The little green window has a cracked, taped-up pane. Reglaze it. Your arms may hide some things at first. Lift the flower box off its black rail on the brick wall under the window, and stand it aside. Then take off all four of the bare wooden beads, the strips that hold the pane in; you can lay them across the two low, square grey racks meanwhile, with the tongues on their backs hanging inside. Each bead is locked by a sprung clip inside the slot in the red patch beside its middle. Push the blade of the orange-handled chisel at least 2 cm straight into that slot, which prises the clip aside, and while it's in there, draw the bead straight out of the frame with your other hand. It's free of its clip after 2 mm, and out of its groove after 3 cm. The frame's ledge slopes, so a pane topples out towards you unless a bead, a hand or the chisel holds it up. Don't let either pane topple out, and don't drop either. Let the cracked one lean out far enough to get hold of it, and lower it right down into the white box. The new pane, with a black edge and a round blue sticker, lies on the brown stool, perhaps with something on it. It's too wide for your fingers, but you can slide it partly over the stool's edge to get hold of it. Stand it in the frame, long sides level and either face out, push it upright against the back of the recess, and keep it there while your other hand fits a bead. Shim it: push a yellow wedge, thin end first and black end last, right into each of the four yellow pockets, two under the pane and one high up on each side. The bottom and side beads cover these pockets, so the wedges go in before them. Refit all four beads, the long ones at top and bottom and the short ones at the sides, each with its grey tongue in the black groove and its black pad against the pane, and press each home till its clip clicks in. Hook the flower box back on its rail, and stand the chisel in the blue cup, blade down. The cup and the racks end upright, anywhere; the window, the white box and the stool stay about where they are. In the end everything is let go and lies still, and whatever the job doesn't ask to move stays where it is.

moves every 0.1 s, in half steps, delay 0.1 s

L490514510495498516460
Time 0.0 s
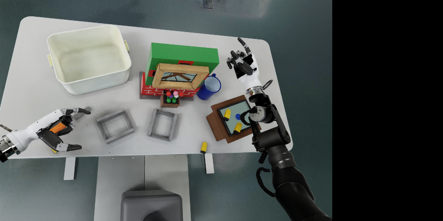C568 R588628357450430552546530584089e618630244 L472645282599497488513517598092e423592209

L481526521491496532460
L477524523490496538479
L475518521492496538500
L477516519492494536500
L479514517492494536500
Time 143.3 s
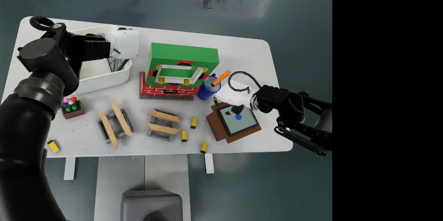C568 R583652309491593464434521572036e632564255 L491644350477591536596516522024e463577261

R514500509494512500500
R514500509494512500500
R514500509496510498500
R508500506
R502500504
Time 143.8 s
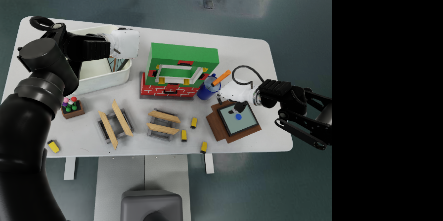C568 R587652310488591460440526576036e631564256 L491644350477591536596516522024e463577261

hold
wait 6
R502520502
R502540500
R505532482
R505512466
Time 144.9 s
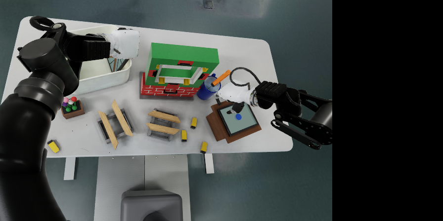C568 R587656310488591460441526576036e631566256 L491644350477591536596516522024e463577261

R504500462
R502498462
R502498462
R504500462
R506500462
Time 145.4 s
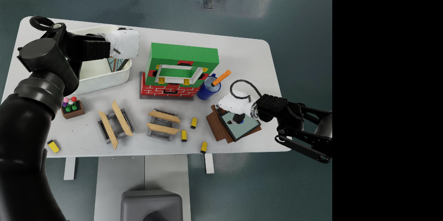C568 R587657301488591460441526576036e635565253 L491644350477591536596516522024e463577261

R506500462
R505498476
R505498480
R507498480
R507500478
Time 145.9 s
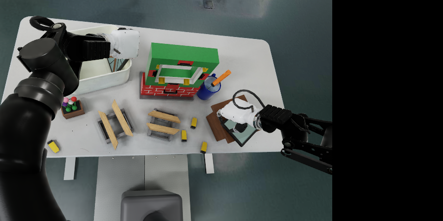C568 R588657294488591460441526576036e638564251 L491644350477591536596516522024e463577261

R505500488
R505500488
R505498488
R507498486
R507498486e515504489
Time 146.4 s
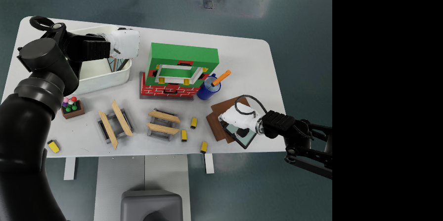C568 R590657290488591460441526576036e640563249 L491644350477591536596516522024e463577261

R505500488
R502502492
R502502496
hold
hold
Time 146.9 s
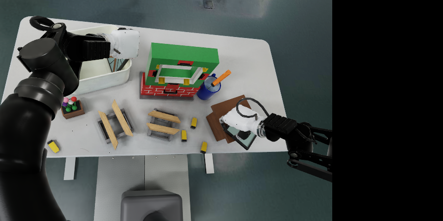C568 R590657289488591460441526576036e642564247 L491644350477591536596516522024e462577261

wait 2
R496478498498504504500 L502500490493492486510
R494454498496510508500 L505502480487486471510
R494458496493520514500 L499506476485482469507
R498478490489528520500 L497506474483480469500
R505488486489530520500 L499502476483480467500
R505490488489530520500 L499502476483482467500
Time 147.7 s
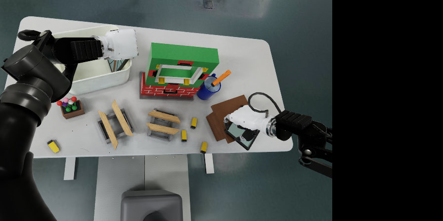C568 R590650286471585456451526583036e646562243 L493644345498597523594494534030e457579259

R503490486487530521500 L499504476483482469500
R505490486487532521500 L499502476483482469500
R505490486489532520500 L501500478483482469500
R505492484489530520500 L499500478483482469500
R505492484487530521500 L501502478483482469500
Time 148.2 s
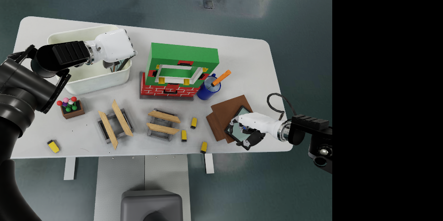C568 R590648281445572459470529591036e652563236 L495643340524596511582474551030e450581255

R507494484487532521500 L499500480481482469500
R507494482487530521500 L499500480481482469500
R509496480487530519500 L499500480481484469500
R507496480487530521500 L501502480481484469500
R507498478485530521500 L501502480481484469500
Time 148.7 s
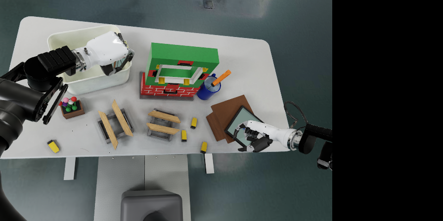C568 R591647276422555469489536593036e657565228 L496642335550586502563462567031e444584251

R507498478485530521500 L501500478479484469500
R507498478487530521500 L499500480479484469500
R507500478487530521500 L501500482481486469500
R505502478485530523500 L501502480479486469500e481528477
R505502478485528523500 L501504480479486469500e481530475
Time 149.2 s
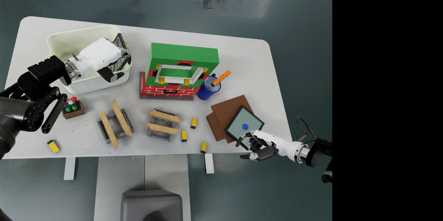C568 R592646270407535487505547588036e661567218 L497640331573568497541459581031e440588246

R507502478485530521500 L497510478477486469500
R507504480485530521500 L499506478477486469500
R505504480485530521500 L501502480479486467500
R505506482485530519500 L501504480479488467500
R505504482485530519500 L503504480479490469500
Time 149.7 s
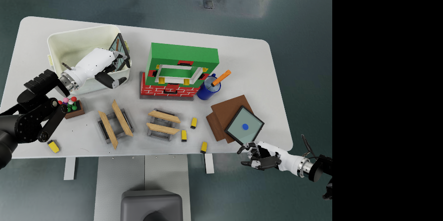C568 R593647265402515509516561578036e663568211 L498639327591542497519465592031e436594241

R507506484485530519500 L503502480479490469500
R509508486485530519500 L503502482479488467500
R511510488485530519500 L501504482479488467500e491532474
R510510490485530517500 L503506480477490469500e491534472
R512512493483532517500 L501512476475490467500
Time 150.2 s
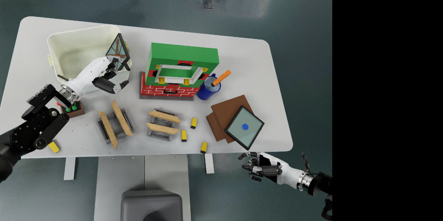C568 R594648262406500534523574563036e663569207 L499637323599513502500479598031e434599236

R512512495483532517500 L503510478477490467500
R516514495483532515500 L503506480479492467500
R516514497483530515500 L505504480479492467500
R518516499483530515500 L507504480479492467500
R516516501485532515500 L507504480479492467500
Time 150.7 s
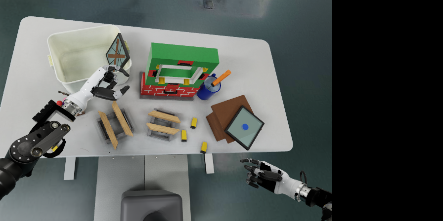C568 R598651261421494561526586544036e663569206 L499638319598484512488500599031e433605231

R518518503485530513500 L505504482481492469500e501534470
R512514503487522511500 L505506484483494473500e501534470
R512512505490518508500 L505516482483496477500
R510510504492516506500 L505508486489496481500
R508506504494512506500 L502502490493496486500
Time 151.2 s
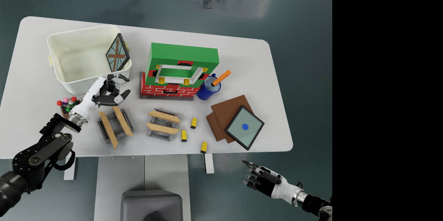C568 R601654262437494578525593528036e663570209 L500638315591463521484517597031e433611225

R506506504494510506500 L502502492493496488500
R508506504494512506500 L502500494493496488500
R508506504496512506500 L502502494493498486500
R504504504496508504500 L502502496494498490500e505518486
R502504502 Le503514488
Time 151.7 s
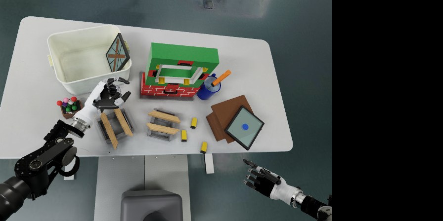C568 R603655263446495584523595520036e663570210 L500638314585455527483525595031e433613223

L502506494
L502502498
hold
hold
hold
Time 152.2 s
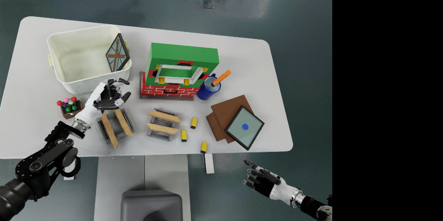C568 R603656263447496585523595519036e663570211 L500638314584454527483526595031e434615222

R510506508496514508500 L500502494493496486500
R519510517489528514500 L503502488483492471500
R519514517487532515500 L505506482479492467500
R517510519489530518500 L503506482479492467500
R515508519489528518500 L501508482479492467500
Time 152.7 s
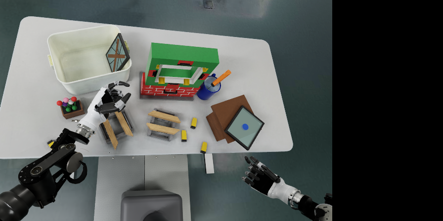C568 R607657267465497594516598509036e663572214 L500638312573442537485540591031e434617219

R517508521491530516500 L501510482479492467500
R517506523491530516500 L501508484482492465500e513530467
R515508521491528516500 L501508484482492465500e516530465
R507504512496514510500 L503516480478492465500
L501512482480492465500
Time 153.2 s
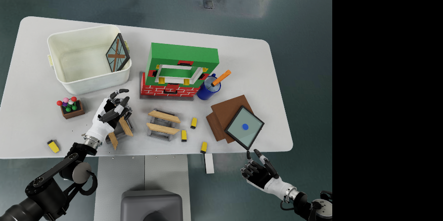C568 R611659273490502599503600498036e663574217 L500639308549431553494558581031e437623212

L499510484479490467500
L499508484479490467500
L499510484482492465500
L499512484482492465500
L499512484480492465500
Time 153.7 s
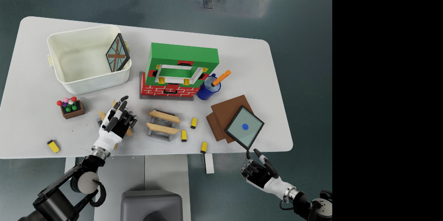C568 R611659273490502599502600498036e663574218 L499641305522431569508571570031e439627206

L501510484480492465500
L499512484481492467500e517518469
L499512484481492467500e519518467
L499518482480492465500
L501516482480492465500
